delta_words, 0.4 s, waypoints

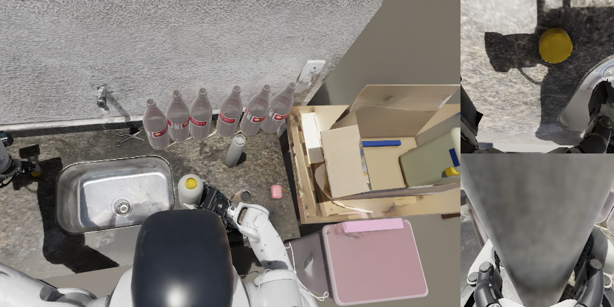R -7 1058 232, -91 6 40, 40 -1 91, 85. L -585 1142 291, 0 100 0, 94 0 35, 120. Camera 1194, 12 94 33, 99 -13 0

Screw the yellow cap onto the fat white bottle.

R right 0 tipaway 0 close 40 L right 16 down 3 away 28 cw 1
